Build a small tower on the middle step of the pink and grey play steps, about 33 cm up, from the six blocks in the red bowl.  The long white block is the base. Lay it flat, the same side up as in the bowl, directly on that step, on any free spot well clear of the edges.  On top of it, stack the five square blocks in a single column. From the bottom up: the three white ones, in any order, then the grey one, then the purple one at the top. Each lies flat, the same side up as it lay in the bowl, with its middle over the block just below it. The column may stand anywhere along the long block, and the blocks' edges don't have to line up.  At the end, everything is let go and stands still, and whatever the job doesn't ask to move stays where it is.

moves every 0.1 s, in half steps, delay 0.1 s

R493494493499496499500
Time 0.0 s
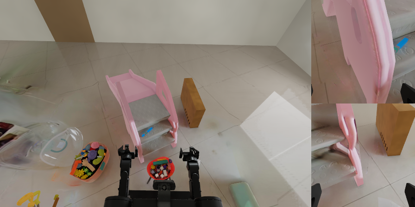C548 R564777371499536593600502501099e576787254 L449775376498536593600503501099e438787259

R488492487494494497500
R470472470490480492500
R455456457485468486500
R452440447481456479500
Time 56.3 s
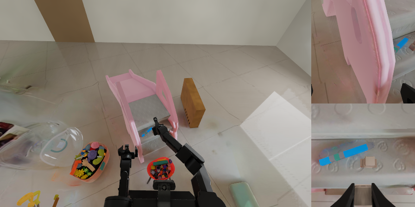C548 R501775416473578556590500543019e571744336 L449775376498536593600503501099e438787259

R503530527
R503520516
R502502511
R501492507
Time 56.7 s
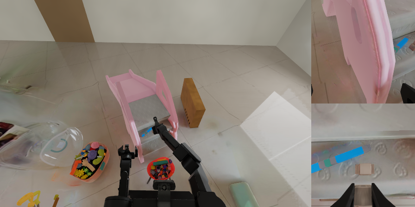C548 R501782420475580555591500541019e566743337 L449775376498536593600503501099e438787259

R500486506
R500486506
R500486506
R500486506
R500488506
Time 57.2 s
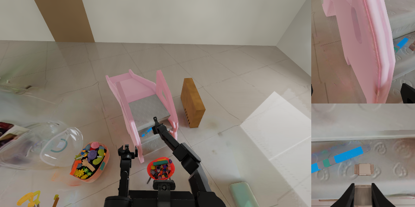C548 R501782421475580555591500541019e566743337 L449775376498536593600503501099e438787259

R500494503
hold
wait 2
R495506510
R493512519
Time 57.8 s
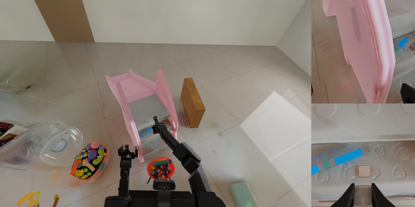C548 R501781422475579556591500541019e565742338 L449775376498536593600503501099e438787259

R491526529
R488536532
R496540522
R504538513
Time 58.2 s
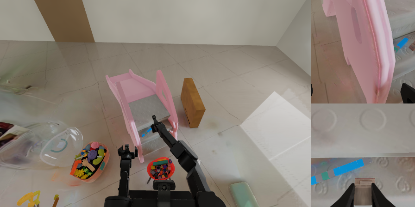C548 R498784427474578557591500542019e560739340 L449775376498536593600503501099e438787259

R508528506
R506518500
R500506500
R497502500
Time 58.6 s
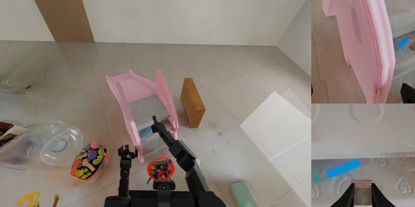C548 R499789429475579556591500541019e558739340 L449775376498536593600503501099e438787259

R496504498
R496502498
R496502498
hold
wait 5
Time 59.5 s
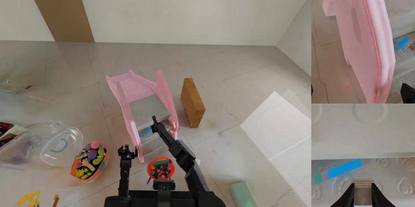C548 R499789428475579556591500541019e557738340 L449775376498536593600503501099e438787259

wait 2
R500500500500498500532
R500500500500498500532
R501500501501500499522
hold
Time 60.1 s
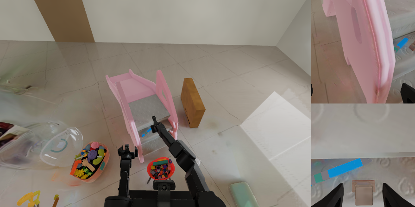C548 R498789428474579556591500542047e557738340 L449775376498536593600503501099e438787259

hold
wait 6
R505490493
R508482488
R509458471
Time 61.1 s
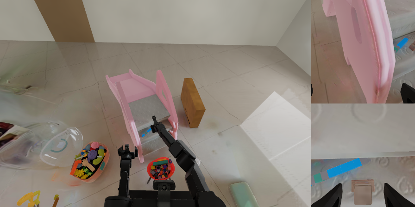C548 R498788428475579556591500541049e559739340 L449775376498536593600503501099e438787259

R524450454
R518448422503480503500
R501444397504458504500
R494452389505442506500
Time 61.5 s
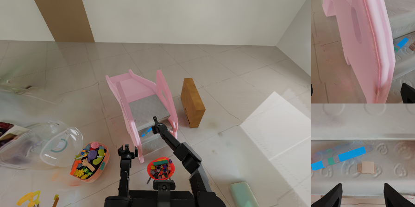C548 R501778417471580553588500548049e569743337 L449775376498536593600503501099e438787259

R493462393504434507500
R501472405501436504496
R507480415503438503500
R507482421501438501494
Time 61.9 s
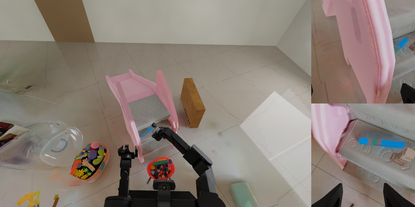C548 R497771396445577533555503583046e585743333 L449775376498536593600503501099e438787259

R508478428501438501500
R509474435504438502500e521472508
R512480438501440501500e509472510
R513490440499444501495
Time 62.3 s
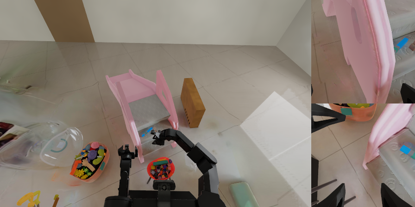C548 R495765378433574503507502600042e590738334 L449775376498536593600503501099e438787259

R514490441500444500495
R509494432499440499500
R506502430500440497500
R493504415499440501500
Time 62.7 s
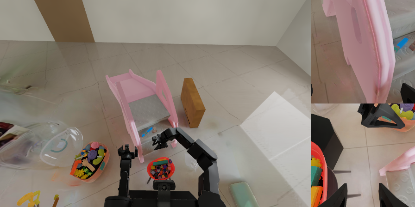C548 R497762363437573473462501592037e589731338 L449775376498536593600503501099e438787259

R489506402499438501500
R492508386500450500500
R491504376500462500500
R495502369500474503500
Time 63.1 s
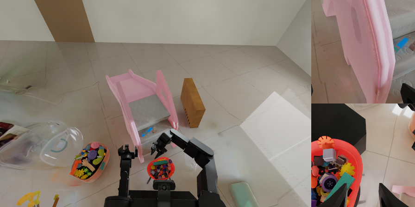C548 R495762345450572452431501572037e584729341 L449775376498536593600503501099e438787259

R500516381499488501500
R511538414499494501500
R513546445
R508536474e509528483
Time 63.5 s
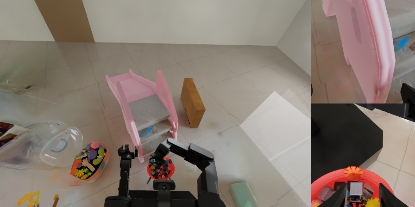C548 R494766326454572448425500566037e585735337 L449775376498536593600503501099e438787259

R508520490e508512490
R511510501
R511506501
R511506501
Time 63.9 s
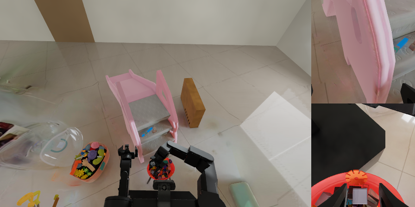C548 R493770324454571447425500566037e585739335 L449775376498536593600503501099e438787259

R511506501
R511506501
R511506501
R511506501
R508506500
R503502497
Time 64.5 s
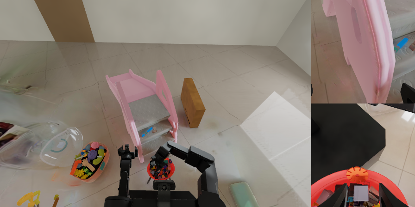C548 R494770324454572448425500567037e586738335 L449775376498536593600503501099e438787259

R502502496
hold
R503506497
R504512499
R503512500
